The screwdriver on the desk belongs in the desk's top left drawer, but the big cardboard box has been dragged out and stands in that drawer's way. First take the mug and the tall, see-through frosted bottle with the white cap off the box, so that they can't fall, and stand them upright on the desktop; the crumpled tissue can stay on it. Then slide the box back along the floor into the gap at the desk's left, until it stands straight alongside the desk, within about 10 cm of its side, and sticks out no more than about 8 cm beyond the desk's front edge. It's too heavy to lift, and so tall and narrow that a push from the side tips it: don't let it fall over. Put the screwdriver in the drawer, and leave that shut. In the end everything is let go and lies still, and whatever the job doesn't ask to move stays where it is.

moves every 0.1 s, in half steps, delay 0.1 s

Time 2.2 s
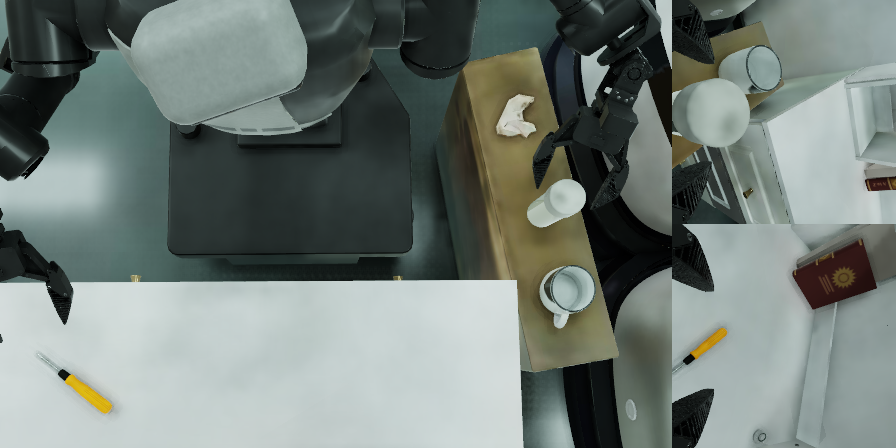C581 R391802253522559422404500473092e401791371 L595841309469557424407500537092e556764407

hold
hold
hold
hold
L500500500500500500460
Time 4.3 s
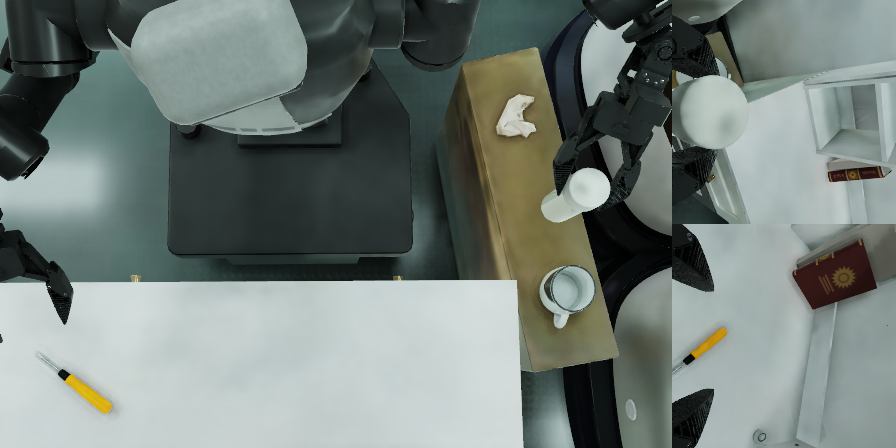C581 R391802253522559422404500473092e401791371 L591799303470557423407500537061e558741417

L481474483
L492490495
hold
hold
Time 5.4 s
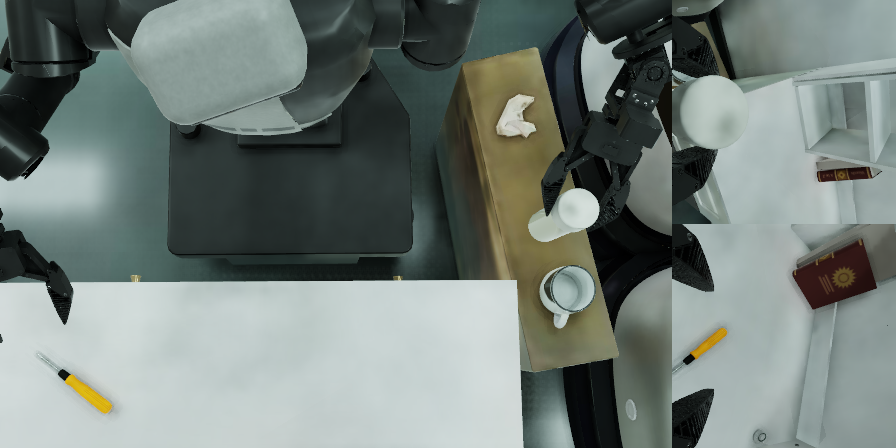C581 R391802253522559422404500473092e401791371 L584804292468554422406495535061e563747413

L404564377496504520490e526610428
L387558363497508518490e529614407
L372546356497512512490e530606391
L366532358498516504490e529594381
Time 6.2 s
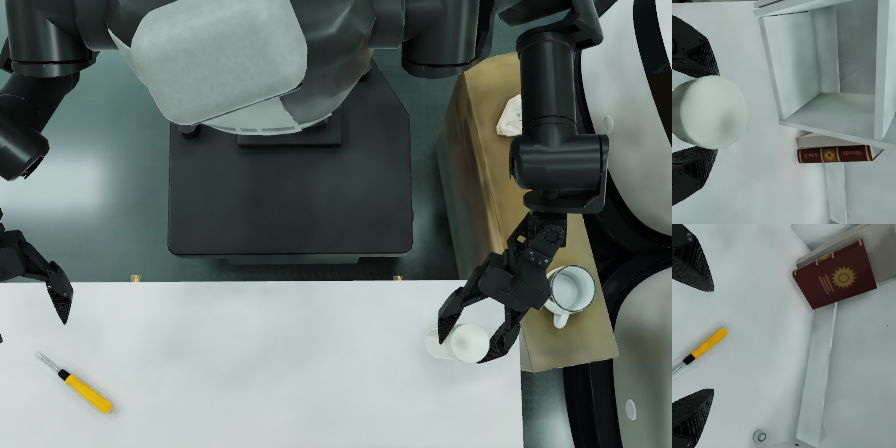C581 R391802253522559422404500473092e401791371 L543820243455553428412490547061e573779374

L438494433499512482490e515516409
L458492449499510486490e510508429
L476492470499506490490e507504457
L491496487e503500482
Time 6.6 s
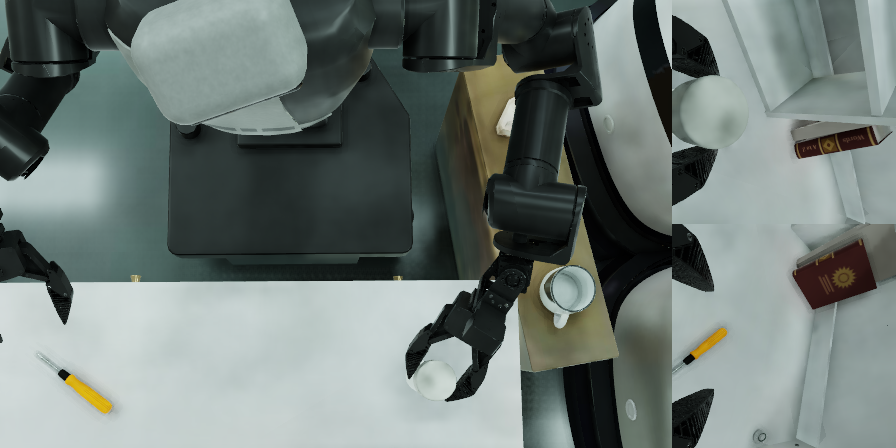C581 R391802253522559422404500473092e401791371 L535820233457557430415499552061e575782360

L496496496
L500498498
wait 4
L500502498
L500504498
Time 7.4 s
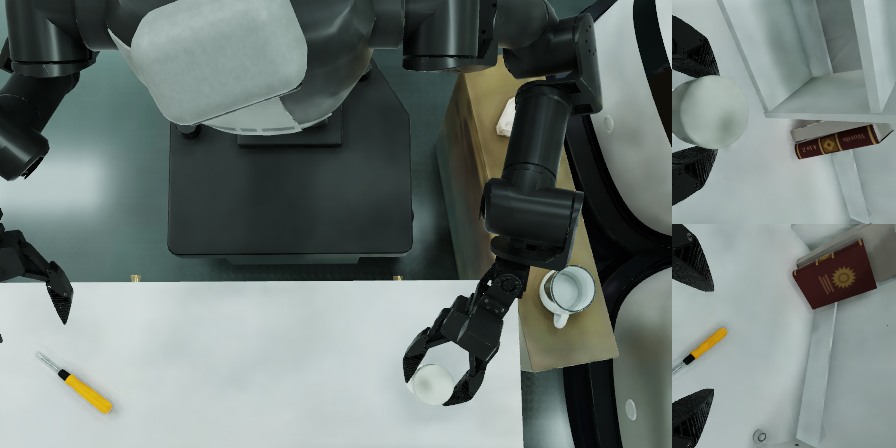C581 R391802253522559422404500473092e401791371 L534819233457557430415500553061e576782358

L500508500
L500506500
L500508502
L498510502
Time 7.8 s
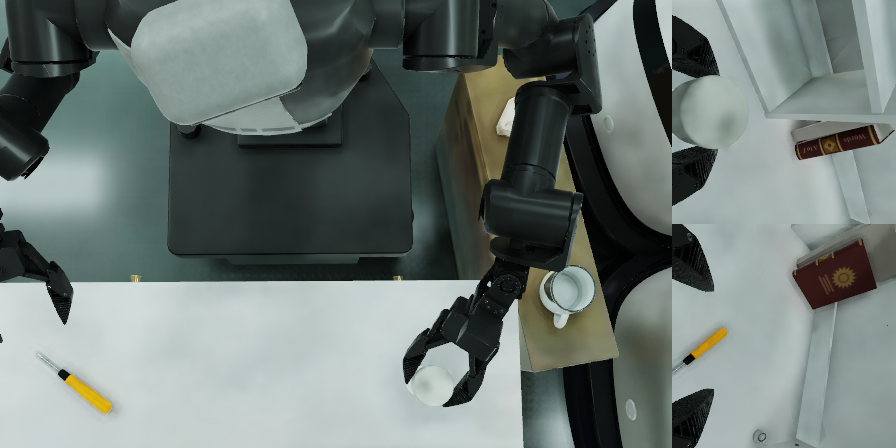C581 R391802253522559422404500473092e401791371 L534820233457557430415500553061e576782358

L498512502
L498508502
L500508502
L500510502
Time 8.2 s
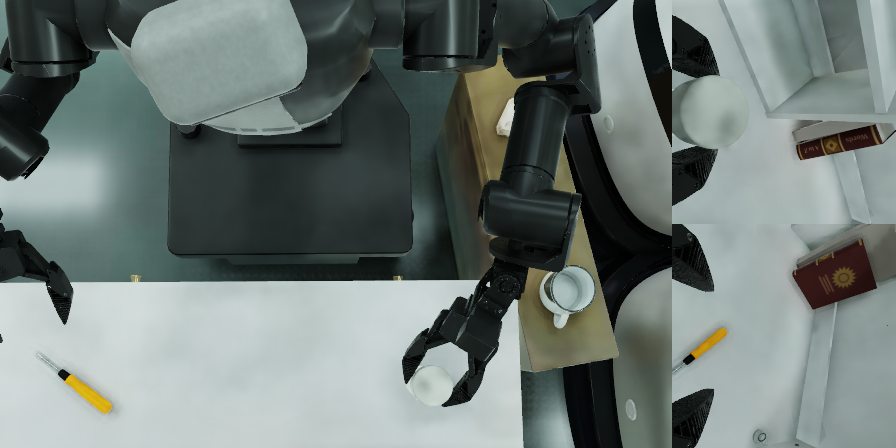C581 R391802253522559422404500473092e401791371 L534821233457557430415500553061e575782359

L500512502
L498510502
L498508502
L498510502
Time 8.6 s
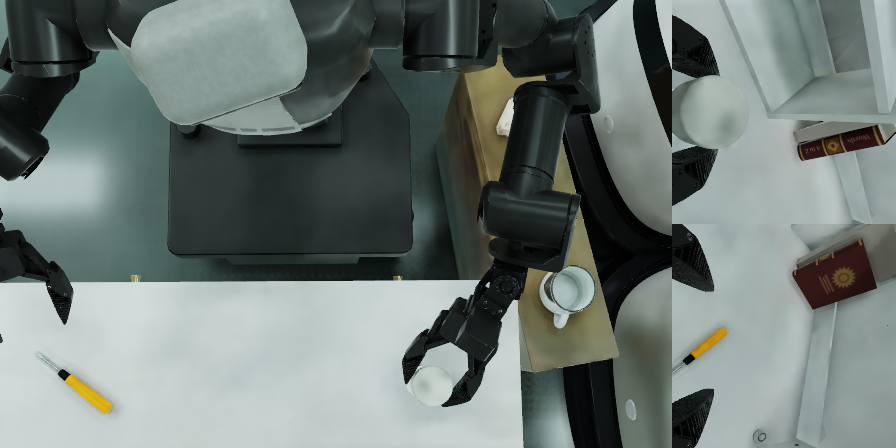C581 R391802253522559422404500473092e401791371 L534822232457557430415500553061e575782359

L500500500
L500500500500500500490
hold
hold
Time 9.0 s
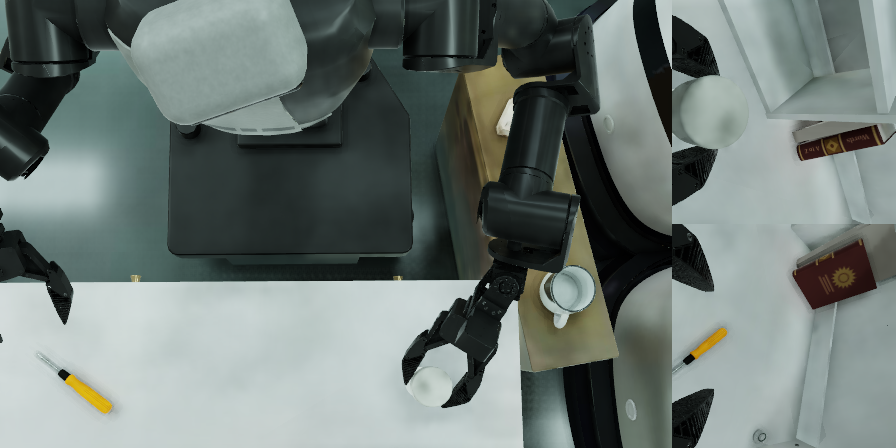C581 R391802253522559422404500473092e401791371 L534822232457557430415501553061e575782359

L500504502500500500528
L500502502500500500528
L500502502500500500525
L500502502502500500513
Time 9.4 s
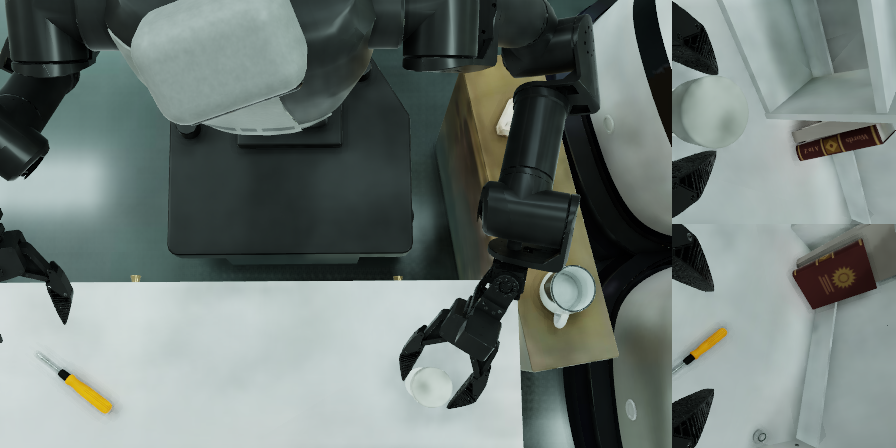C581 R391802253522559422404500473092e401791371 L534822232457557430415501553085e575782359

hold
hold
hold
hold
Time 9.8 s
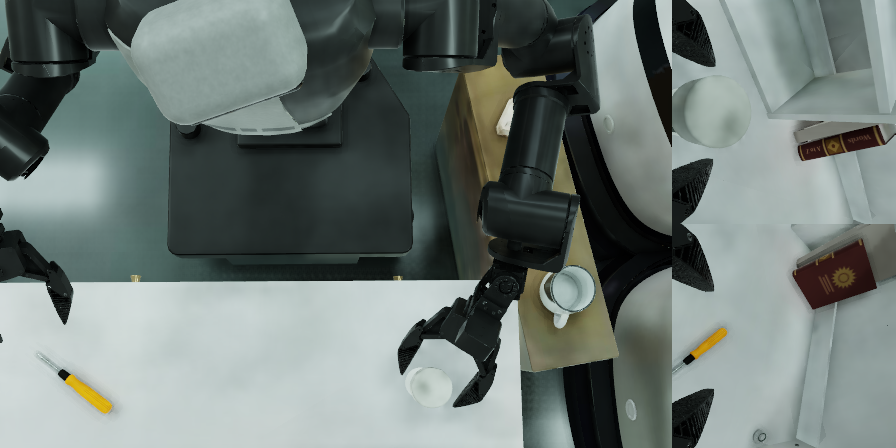C581 R391802253522559422404500473092e401791371 L534823232457557430415501553088e576781360

L509484515
L518468531
L532456546
L538448553
L536456547
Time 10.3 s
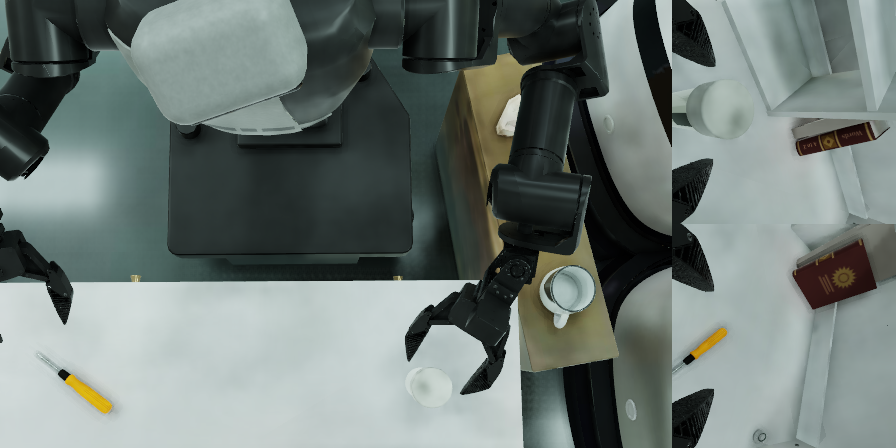C581 R391802253522559422404500473092e401791371 L538814240456557431415500553088e577779365

L531466536
L516484521
L509496507
L502502504
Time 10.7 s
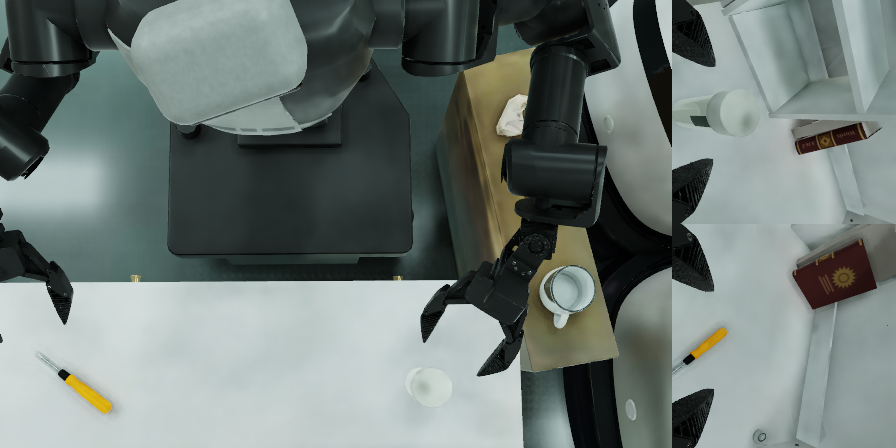C581 R391802253522559422404500473092e401791371 L542810245457557430415501553088e578776371

hold
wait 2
L531524508506492500500e495500510
L609580532516478497500e487494539
L699646581527460492500e478484572
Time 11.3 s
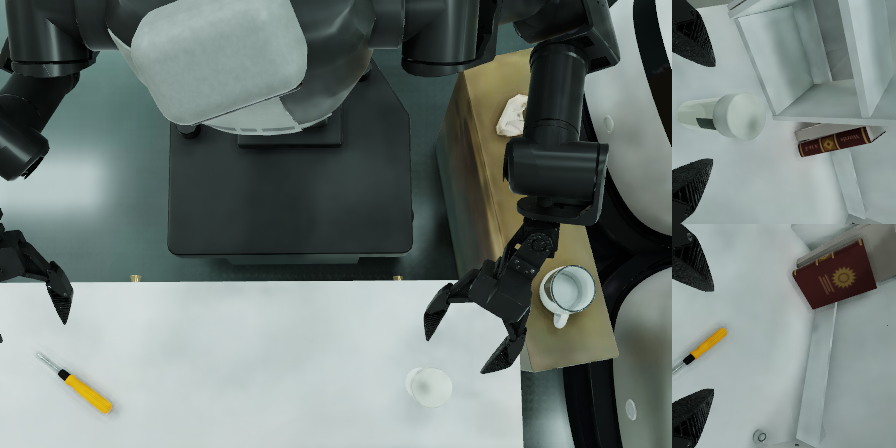C581 R391802253522559422404500473092e401791371 L550815247461560430412499548088e577775375

L750680641537452487500e473472590
L659614608525470490500e482480558
L633588614523474490500e486480547
L608566600517480491500e487482539
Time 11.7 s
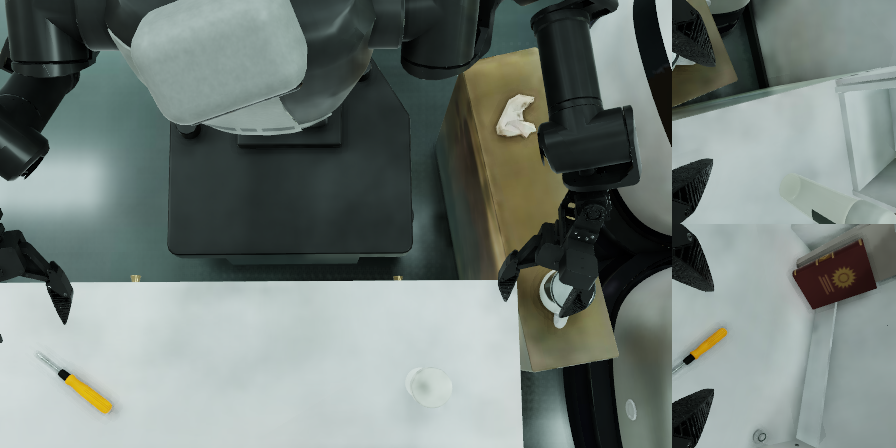C581 R391802253522559422404500473092e401791371 L585840268481574436404499526088e573772386

L576550574514486495500e492488525
L518510519
hold
hold
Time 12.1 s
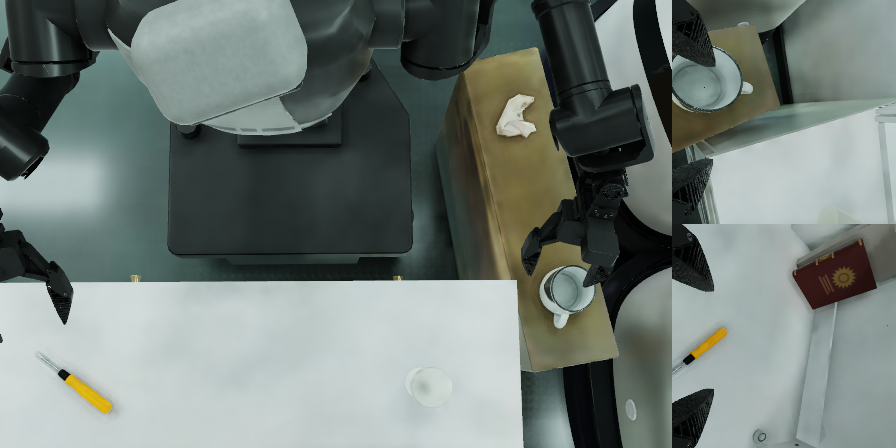C581 R391802253522559422404500473092e401791371 L594846277487578439402499520088e572770390

hold
L502510498500500498460
L502518496500500498460
L498522496502500500460
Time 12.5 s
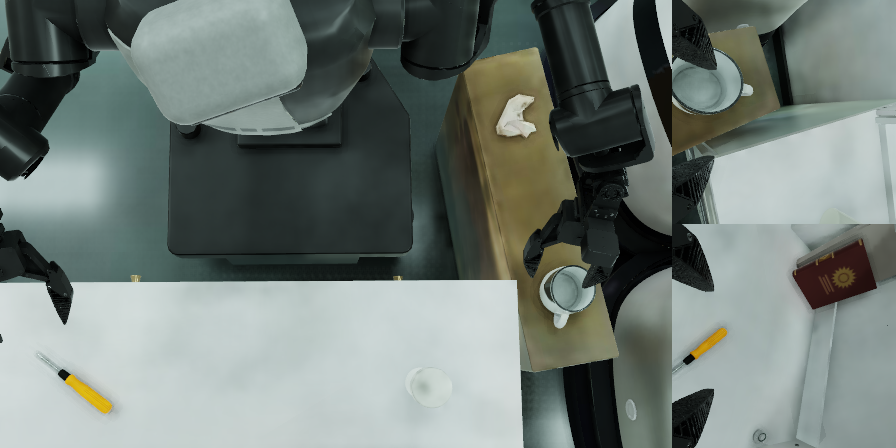C581 R391802253522559422404500473092e401791371 L594848277488578439402500520065e572771389

L498518496500500500463
L500516496500500500476
L498516498500500500486
L498514496500500500495
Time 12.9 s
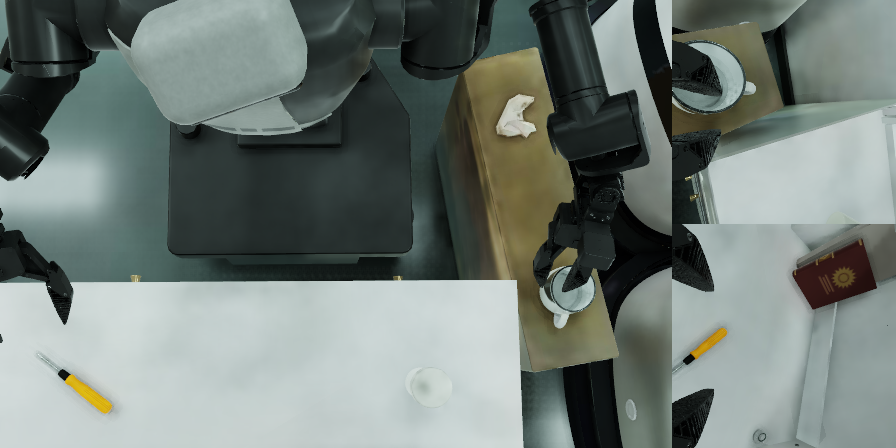C581 R391802253522559422404500473092e401791371 L594851276487579439402500520029e572772388

L500512496
L500512498
L500510498
L500510496
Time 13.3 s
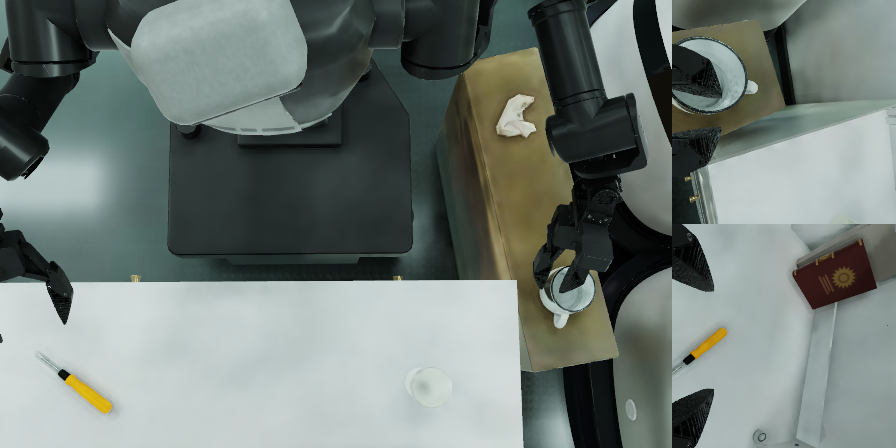C581 R391802253522559422404500473092e401791371 L594853276487579439402500520028e572772388

L500508496
L500508496
L500508498
L500508498
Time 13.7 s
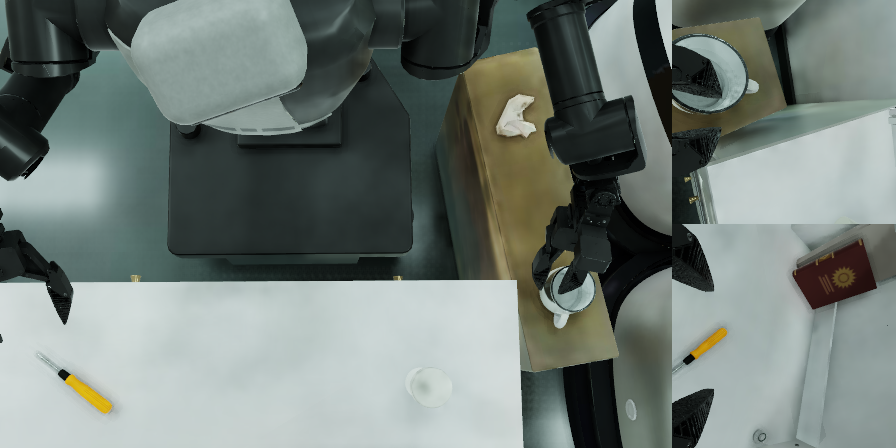C581 R391802253522559422404500473092e401791371 L594855276487578439402500520028e572773387

L500508498
L498508496
L498508496
L500508496
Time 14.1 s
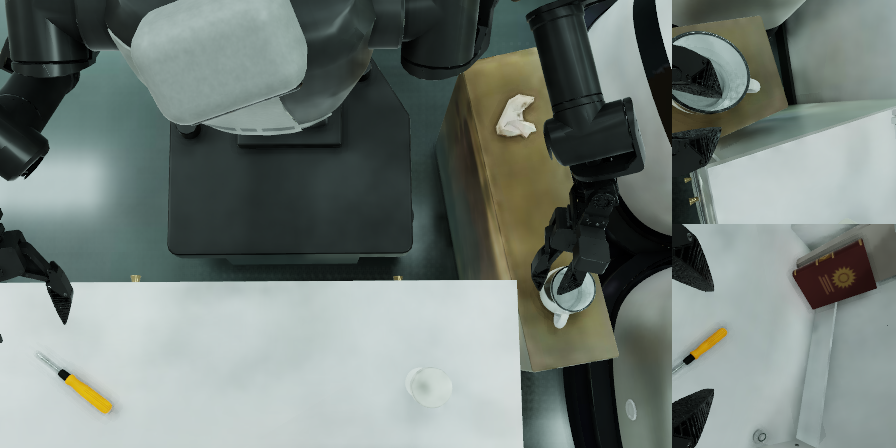C581 R391802253522559422404500473092e401791371 L594856275487579439402500520028e572773387

L500508498
L500508498
L500506498
hold
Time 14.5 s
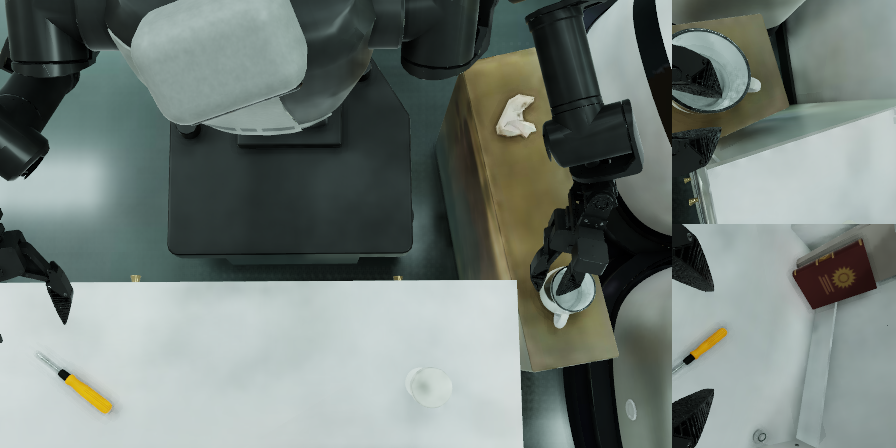C581 R391802253522559422404500473092e401791371 L594857275487579439402500520028e572774386

hold
hold
hold
L500500498500500500471
L500500498500500500471
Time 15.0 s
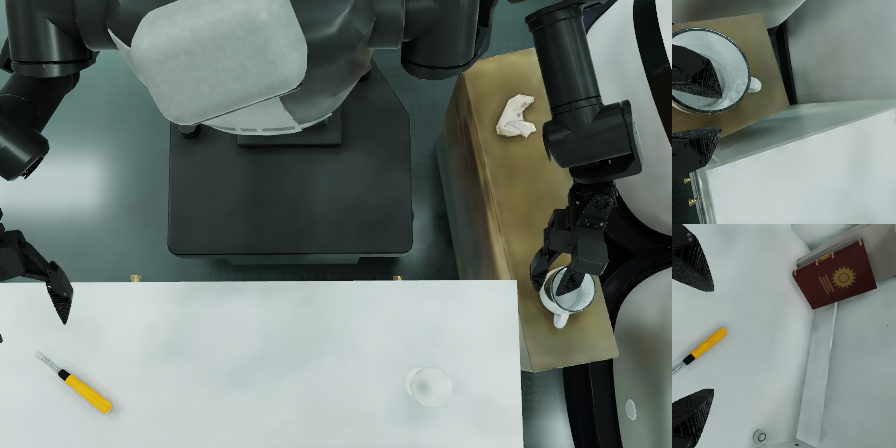C581 R391802253522559422404500473092e401791371 L594858275487578439402500520020e571774386

L500500500500500500480
L498500502500500500492
L498500502500500500492
L498500502500500500492
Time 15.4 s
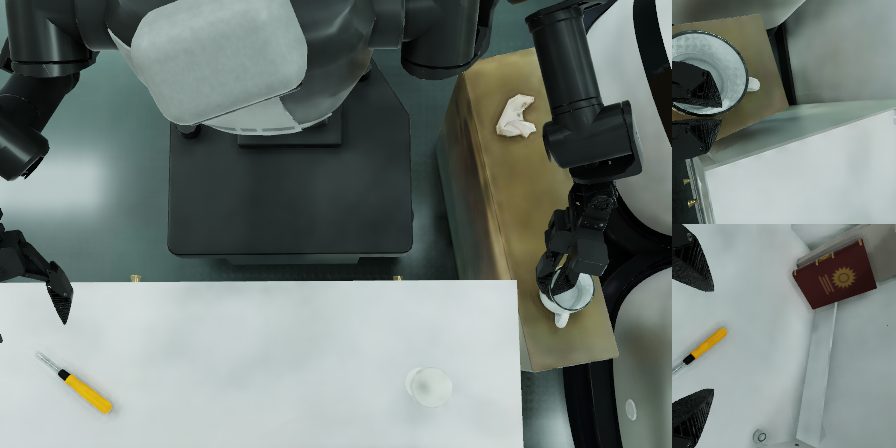C581 R391802253522559422404500473092e401791371 L594857275488578439402500520009e572773386

L500474500
L500450500
L504414494
L503394492
L503384490
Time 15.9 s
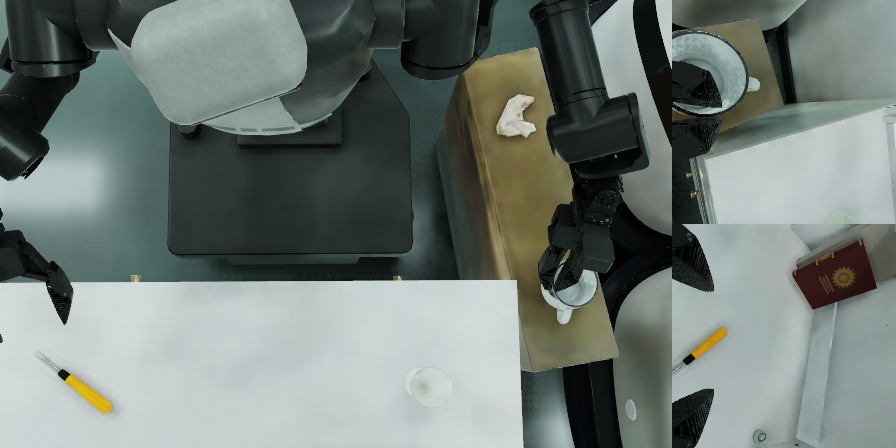C581 R391802253522559422404500473092e401791371 L593845276487579440402499520009e573771388

L501384490
L489390487
L476396482
L470418476
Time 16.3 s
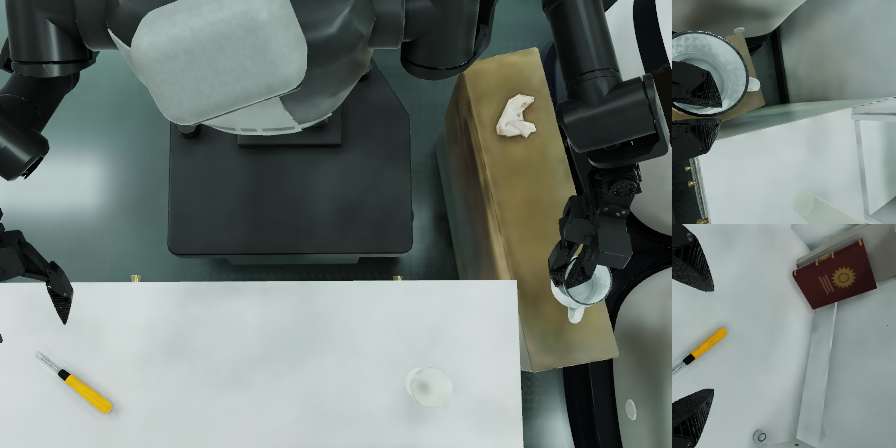C581 R391802253522559422404500473092e401791371 L590825275487580441402498520009e575769389

L472438476
L485468485
L495482488
L504492496
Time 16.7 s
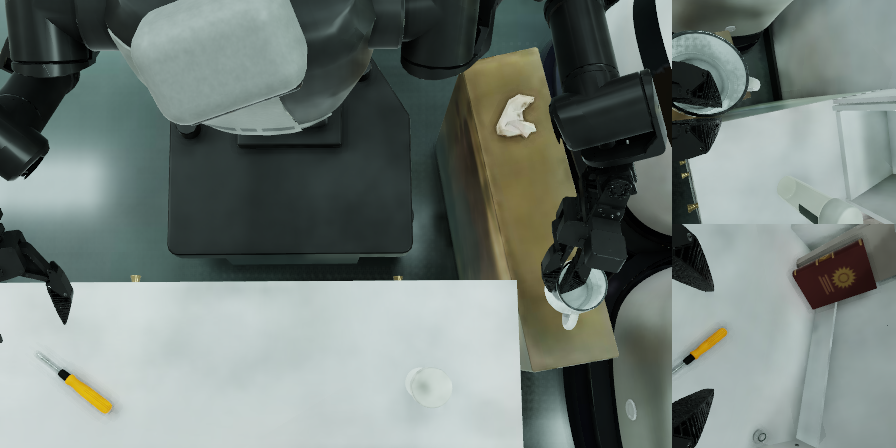C581 R391802253522559422404500473092e401791371 L586818273487579440402499520009e576770386

L504494496
L502494496
L502494496
L502494496
L500496498
hold
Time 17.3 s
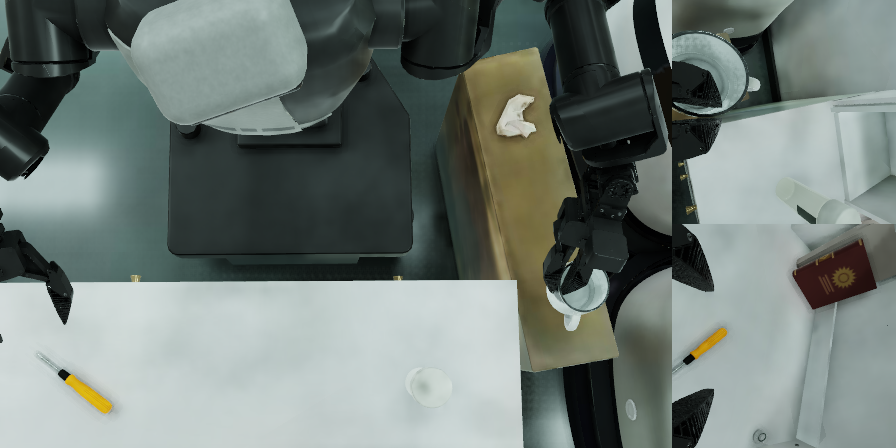C581 R391802253522559422404500473092e401791371 L587818272488579439402500520009e576770386

hold
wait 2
L496504496e502502496
L481516487e499508490
L458530475500500502492e497516482
